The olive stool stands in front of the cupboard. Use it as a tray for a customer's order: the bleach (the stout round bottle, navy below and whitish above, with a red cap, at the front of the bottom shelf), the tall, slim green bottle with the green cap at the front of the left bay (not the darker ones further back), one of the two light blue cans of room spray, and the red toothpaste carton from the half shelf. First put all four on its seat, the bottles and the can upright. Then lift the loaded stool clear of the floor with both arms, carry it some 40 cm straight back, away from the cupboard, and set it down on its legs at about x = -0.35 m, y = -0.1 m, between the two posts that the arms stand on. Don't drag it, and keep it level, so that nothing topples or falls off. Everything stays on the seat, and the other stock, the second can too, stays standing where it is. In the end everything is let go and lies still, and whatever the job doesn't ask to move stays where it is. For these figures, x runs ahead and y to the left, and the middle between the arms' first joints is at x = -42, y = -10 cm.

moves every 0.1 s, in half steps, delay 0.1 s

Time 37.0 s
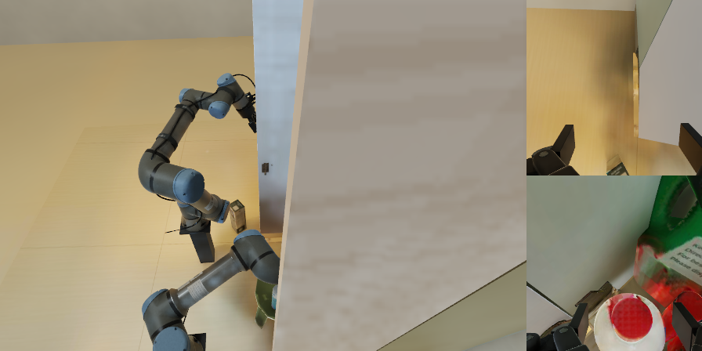C548 R604853470540577550578500437072 L498721519549587503512497401087

R502498500500500500460
R502498500500500500460
R502498500500500500460
R500500500500500500461
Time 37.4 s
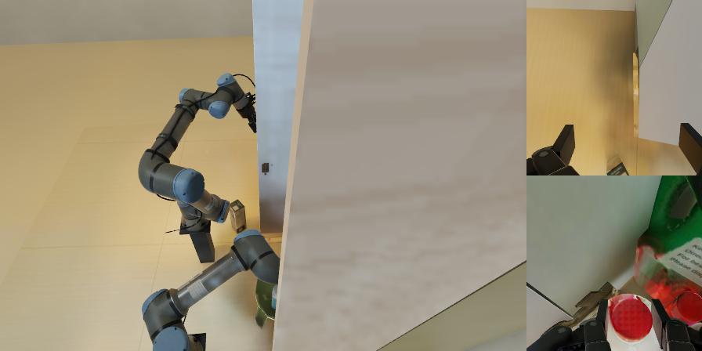C548 R604853470540577550578500437035 L498721519549587503512497401087

R500500500500500500468
R500500500500500500476
R500500500500500500476
R500500500500500500476
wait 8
R498498500498502500490
R490490495498506502490
R477478490496510502490
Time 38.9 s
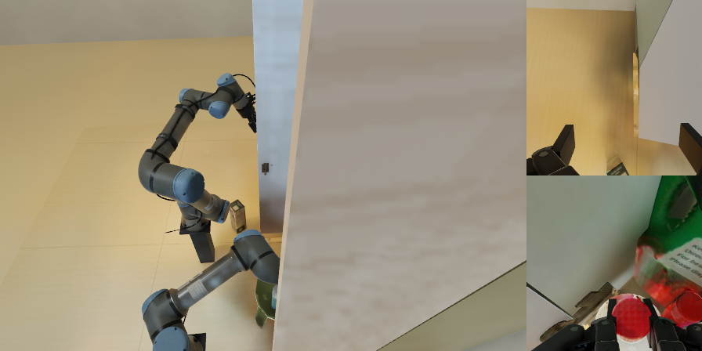C548 R604853470541577549577500437024 L498721519549587503512497401087

R463464484496514504490
R450452479494518503490
R437442469494524503490
R422434458494528501490
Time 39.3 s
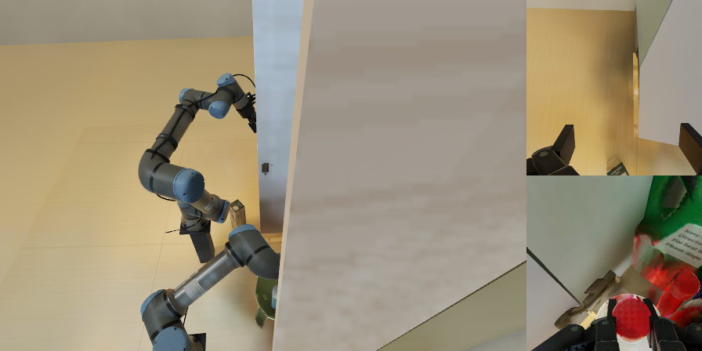C548 R597847466543580542571499429024 L498721519549587503512497401087

R411426444492530501490
R399422431492532499490
R388420418492534499490
R377418405492534495490
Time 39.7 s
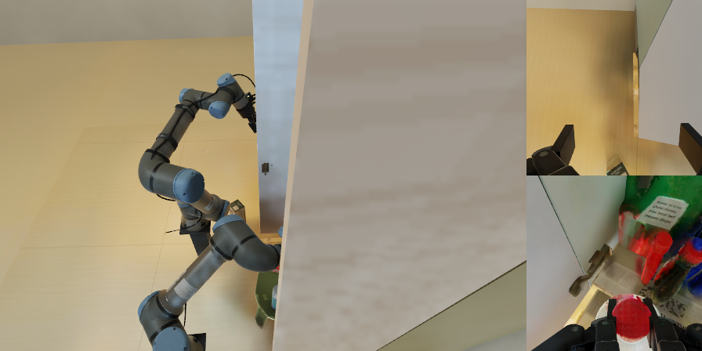C548 R580835456549582529556496417024 L498721519549587503512497401087

R370418394492534495490
R368420383493534491490
R366426375495534491490
R371432372495532489490
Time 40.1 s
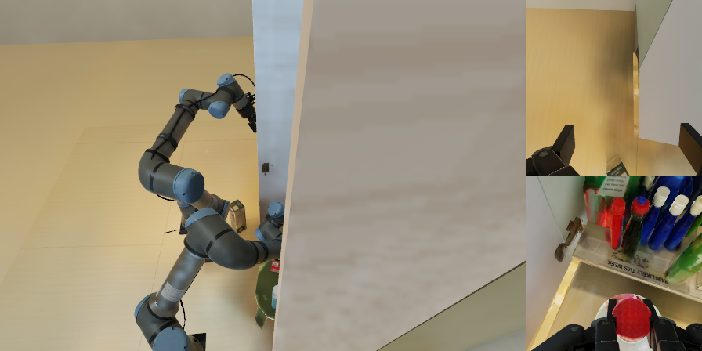C548 R556820436557581513536490407024 L498721519549587503512497401087

R375438370497528490490
R385444375497526488490
R396452380497522488490
R410460396497520488490
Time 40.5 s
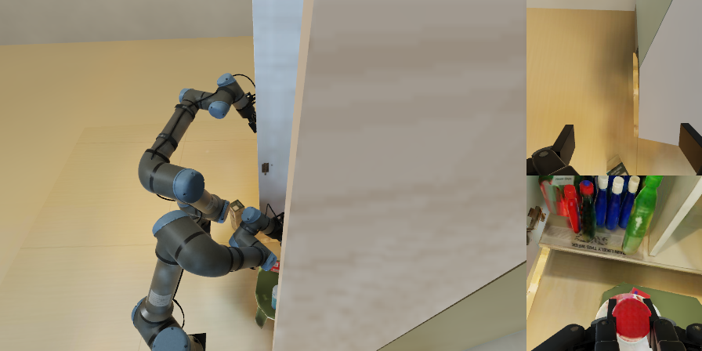C548 R534810412564577501519486403024 L498721519549587503512497401087

R429470412499516490490
R447478434501512492490
R468486458500506496490
R486492482
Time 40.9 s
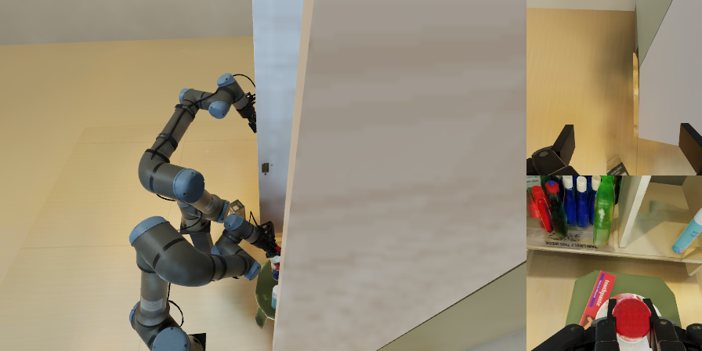C548 R521805397568573494508484402024 L498721519549587503512497401087

R498496498
hold
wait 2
R509534491506510501490
R522612466520528504490
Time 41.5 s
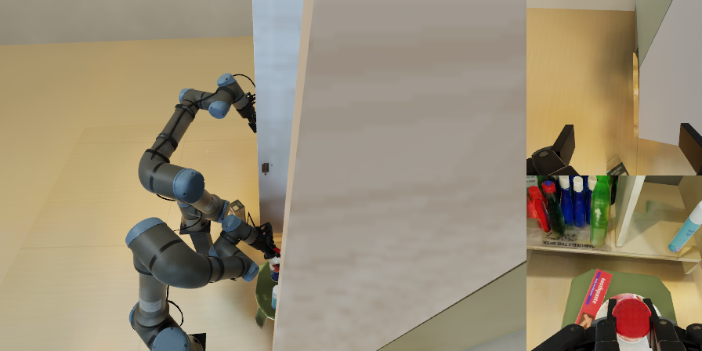C548 R520804396568573493507484402024 L498721519549587503512497401087

R527678436530544505490
R519668434527540507490
R506588462514522503490
R501524488504506502490
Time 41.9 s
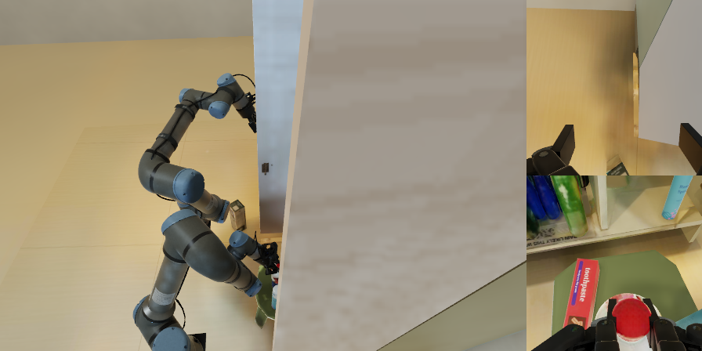C548 R524830386564576490486499401024 L498721519549587503512497401087

hold
hold
hold
hold
R500500500500500500540
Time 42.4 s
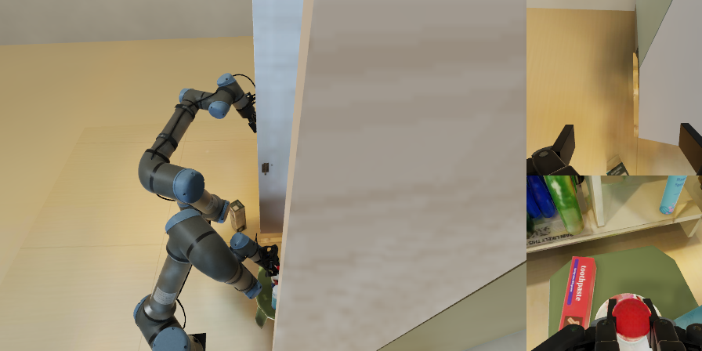C548 R524831386563577490484500401024 L498721519549587503512497401087

R500500500500500500540
R500500500500500500540
R500500500500500500537
R500502500500500500524
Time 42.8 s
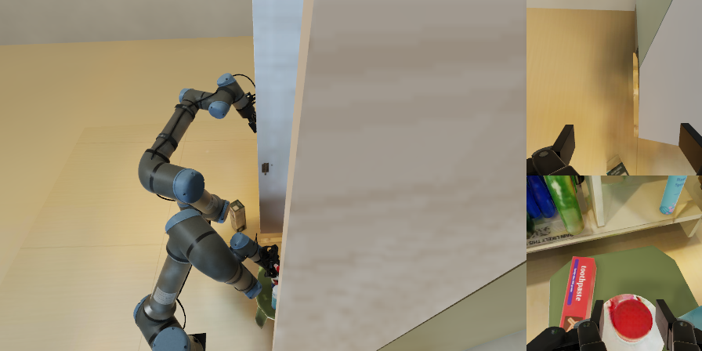C548 R524831386563577490484500401053 L498721519549587503512497401087

R500502500500500500510
hold
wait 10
R514468497501506494500
R541408492502516484500
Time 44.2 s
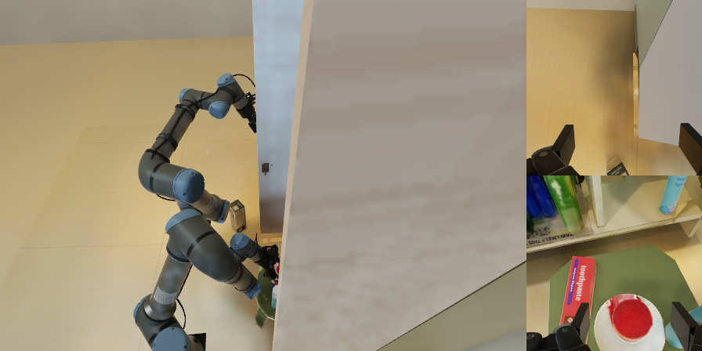C548 R524831386563577489484500401070 L498721519549587503512497401087

R551380489504520480500
R535418492503512488500
R511474495
hold
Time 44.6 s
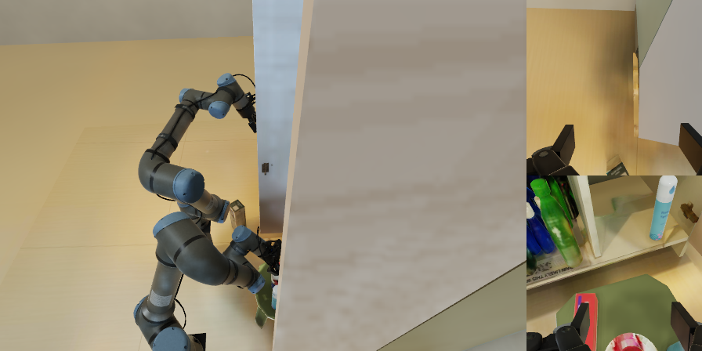C548 R531816384569571485476503403070 L498721519549587503512497401087

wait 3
R509500507
R538502522498500498500
R580506545498498498500
R620512563498496496500
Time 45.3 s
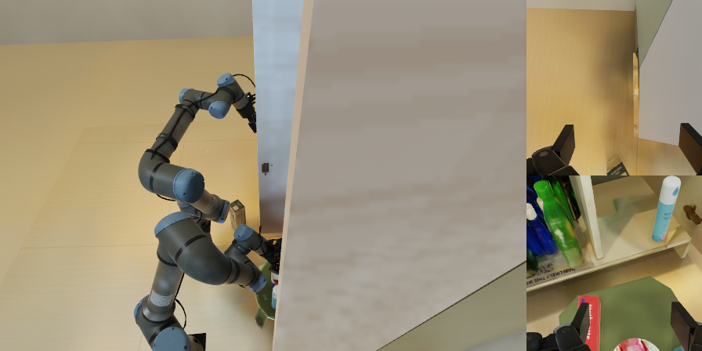C548 R535815387569571485476503403070 L498721519549587503512497401087

R649518574498494496500
R671522578498494496500
R681526574496494496500
R682528564497494494500
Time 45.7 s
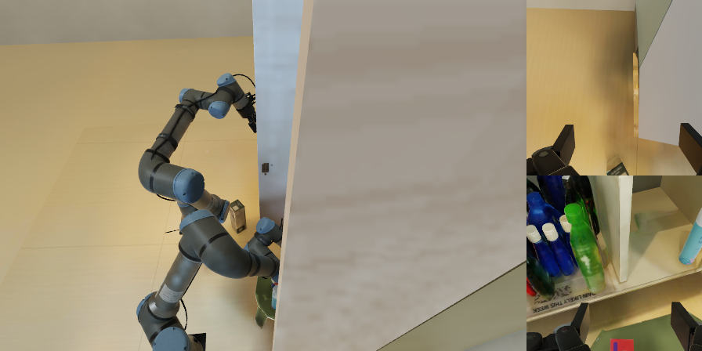C548 R562818400571569487479502402070 L498721519549587503512497401087

R673532553495494493500
R659532539497494494500
R634528528496496496500
R601524515
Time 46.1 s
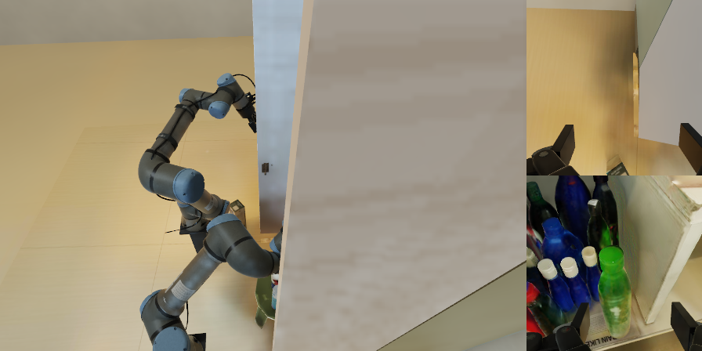C548 R593823409575565488483501401070 L498721519549587503512497401087

R563516509498498498500
R528510503
R508504501
hold
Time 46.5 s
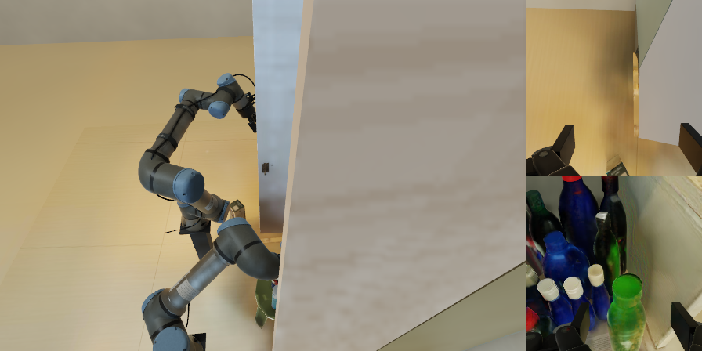C548 R604826411576564488484500401070 L498721519549587503512497401087

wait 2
R524522499
R567558493
R586572489
R555548490
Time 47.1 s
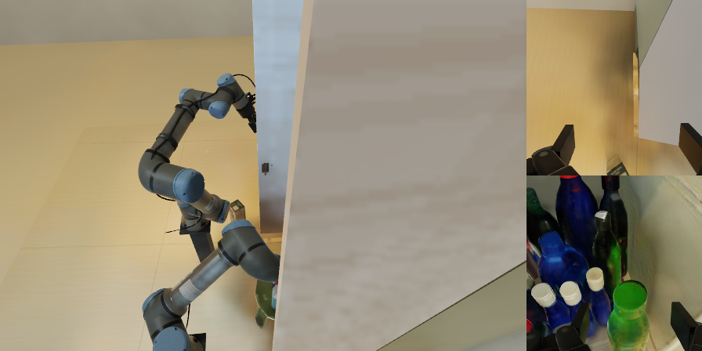C548 R611831410576564488484500401070 L498721519549587503512497401087

R517516496
hold
hold
hold
R498500500500500500460
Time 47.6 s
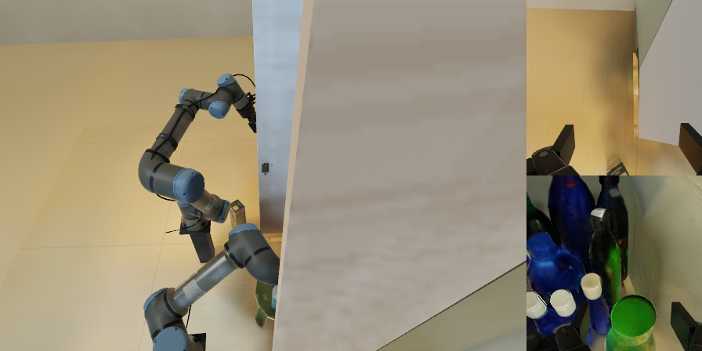C548 R616836409576564488484500401070 L498721519549587503512497401087

R498500500500500500460
R498500500500500500460
R500498500500500500460
R500498500500500500464
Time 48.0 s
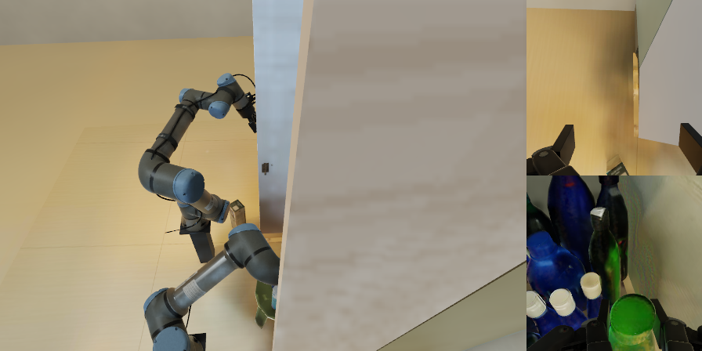C548 R615836409576564488484500401035 L498721519549587503512497401087

R500498500500500500467
R500498502500500500467
R500498502500500500468
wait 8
R498492498500498502490
R489474493498492504490
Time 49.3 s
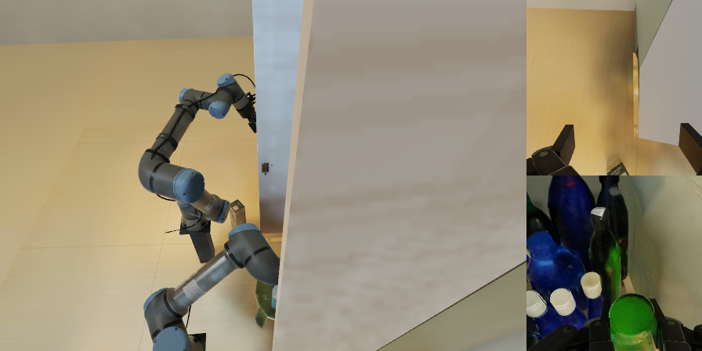C548 R615836409576564488484500401033 L498721519549587503512497401087

R473450485495484506490
R456426477495474508490
R439406471495466510490
R417394465495458512490
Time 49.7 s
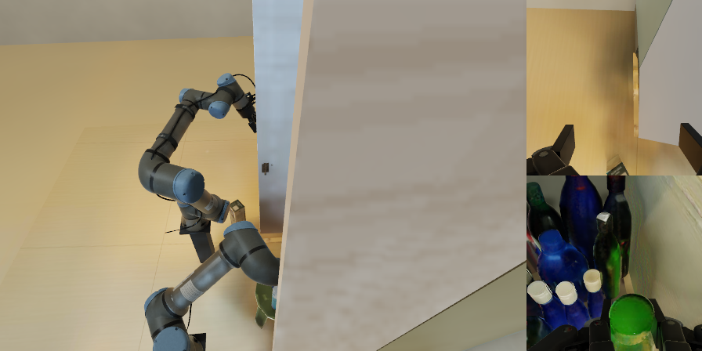C548 R610826407574567495496497400033 L498721519549587503512497401087

R396390461493454509490
R376390457493452507490
R360396455495452506490
R350408454496452504490
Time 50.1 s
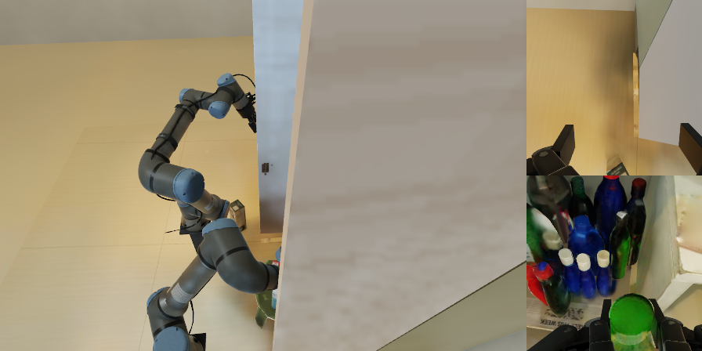C548 R590806400568572513525494403033 L498721519549587503512497401087

R348422458498454500490
R355438463498458498490
R372452470498466496490
R400468477498474496490
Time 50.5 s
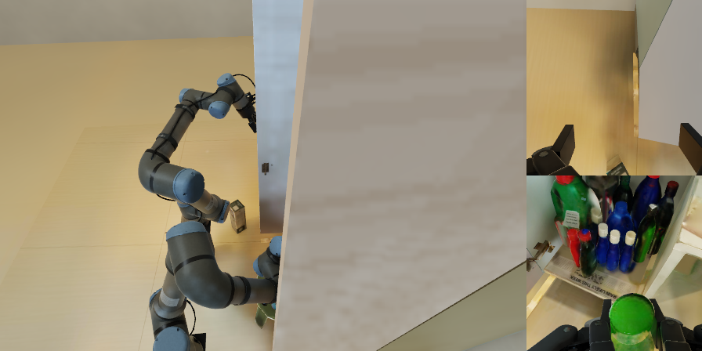C548 R563792393562572531551493414032 L498721519549587503512497401087

R437482485500484498490
R473492493500492500490
R494498497
hold
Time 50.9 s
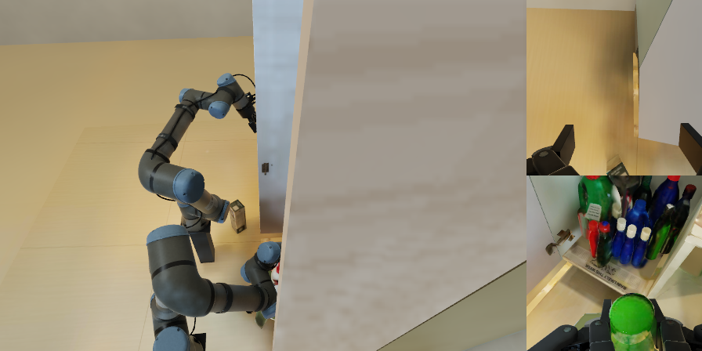C548 R552789391559572537559492420032 L498721519549587503512497401087

hold
hold
R502516498502498500490
R505550494506488501490
R503594488510478501490
